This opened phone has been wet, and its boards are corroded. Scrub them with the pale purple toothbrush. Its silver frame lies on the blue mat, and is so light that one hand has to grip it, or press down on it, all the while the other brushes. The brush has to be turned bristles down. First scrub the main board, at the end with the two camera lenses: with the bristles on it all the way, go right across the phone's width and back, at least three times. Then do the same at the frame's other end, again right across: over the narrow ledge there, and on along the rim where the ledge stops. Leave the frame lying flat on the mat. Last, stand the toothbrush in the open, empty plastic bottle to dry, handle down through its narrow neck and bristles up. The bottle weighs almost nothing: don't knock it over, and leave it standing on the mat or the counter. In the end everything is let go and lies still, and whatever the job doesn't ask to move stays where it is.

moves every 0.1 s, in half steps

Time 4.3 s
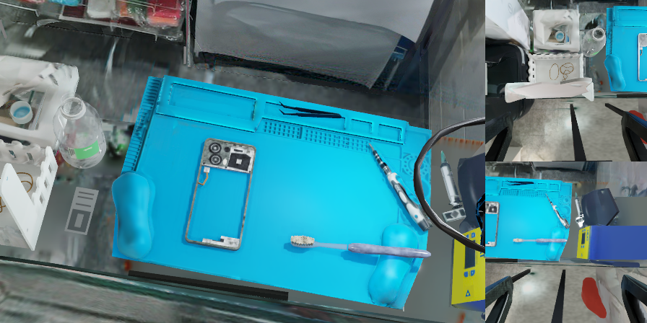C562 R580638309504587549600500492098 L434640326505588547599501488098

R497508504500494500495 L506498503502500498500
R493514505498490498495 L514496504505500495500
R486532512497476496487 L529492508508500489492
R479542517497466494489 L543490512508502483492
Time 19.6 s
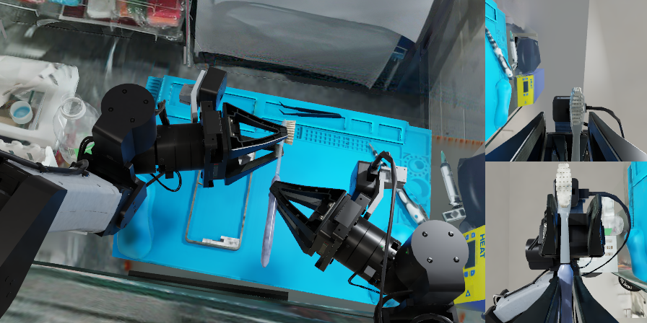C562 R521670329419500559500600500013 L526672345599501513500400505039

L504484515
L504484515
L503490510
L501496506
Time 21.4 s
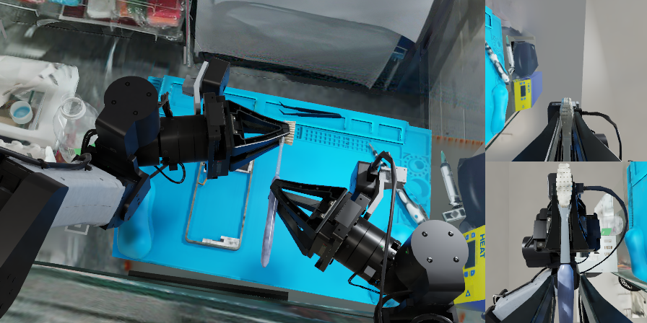C562 R521671329419500559500600499024 L527670348599499514499400503012

hold
hold
hold
R507500495500500500512
R513500490500500500512
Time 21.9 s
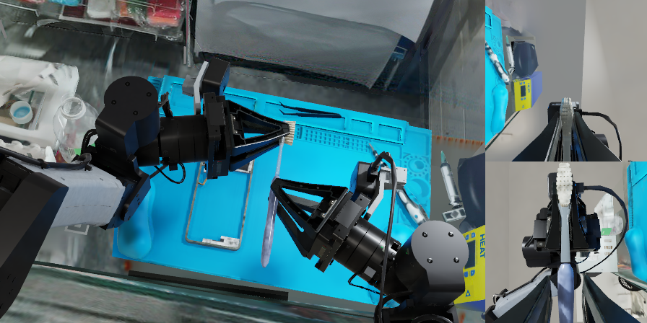C562 R521670328419500559500600499032 L527670348599499514499400503012

R534504472501500496500 L498502502499500504490
R556508459503502494500 L496504503499500508490
R549506462503500492500 L496496503503500506490
R534518460507498481493 L488488515508498515490
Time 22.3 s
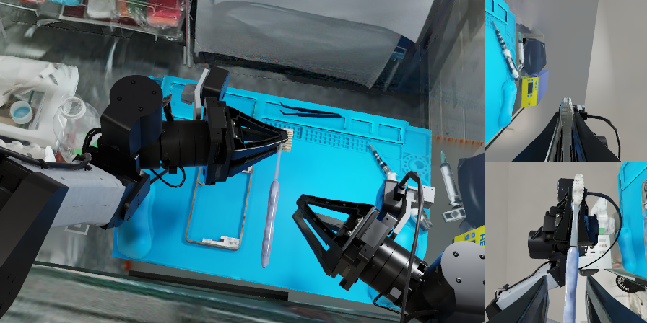C562 R529671324421502561502600499035 L527675348599505514504401510012

R524528459512500471493 L480486526509496525490
R509532465524502459491 L471474536516494532490
R495534479528504453494 L468458544528494534490
R483538494529506447492 L469460550531494537490
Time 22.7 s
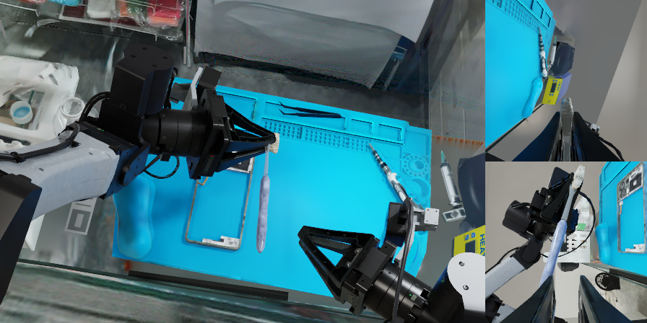C562 R530677317422514561520598503022 L523681351594531512528407525012

R478542501530508445495 L471470553531496540490
R475544507528512445493 L471478553531494542490
R476546511526516445495 L472484555528494544490
R478548515524518445493 L472500555524494546490
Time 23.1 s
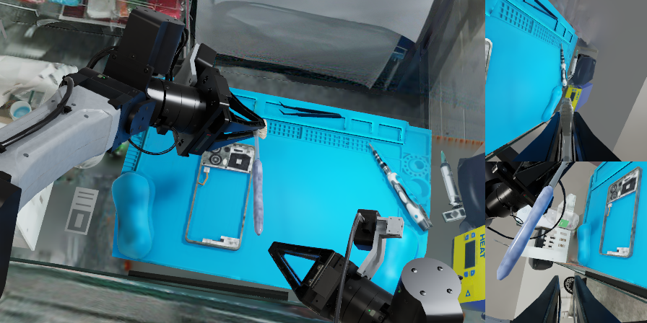C562 R522683315427526563544589515013 L519680356584553515549416524012

R479548519524520445495 L472516555520492549490
R481548522522520444500 L473536551515492552490
R481552522518522444500 L476544545511492554490
R480550526518524444500 L478544543513492554490
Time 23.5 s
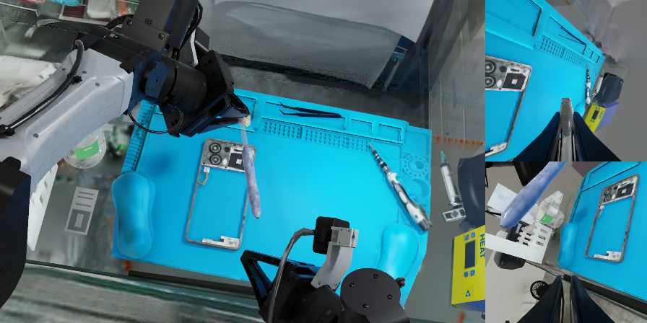C562 R515690315437536569566572522009 L514685363566573518568432527012

R480544530520524444500 L483542534513494554490
R479532539521524446491 L484544526511494554490
R477520547525522449491 L483546524511492554490
R475518551525520449500 L479548519509492556490
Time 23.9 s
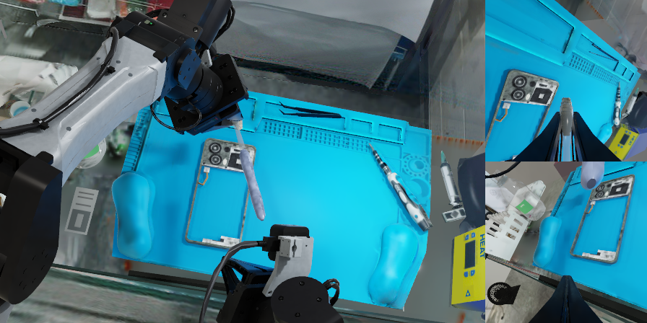C562 R509698317451546574583550524000 L512692365543588520583452529012

R475522551523520449500 L476548515508494558490
R475522553523518449500 L474546511508496558490
R479522552521516452500 L473542506509496554490
R488514543517514462500 L477528507511498542490
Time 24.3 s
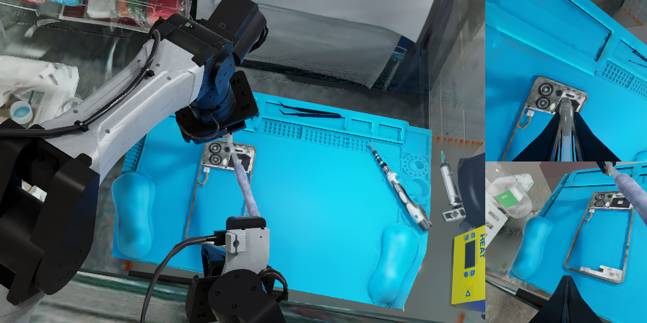C562 R503702322466549580594526524000 L510700364518596520592476530012

R495512540514512468500 L477522503510500534490
R495514536512510471500 L478516501508500529490
R494518531509508475500 L478516497506500529490
R492518527507506479500 L484516496505502525490
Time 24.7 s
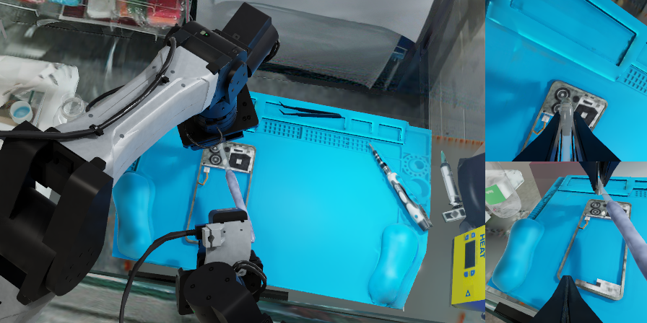C562 R503704326475549584597512522000 L507703363505598521595488530012

R493514525507506481500 L486514498503502523490
R491508521506504487500 L490508501504502517490
R491510519506504489500 L492508501504502515490
R493512519504504486500 L490508497504502517490
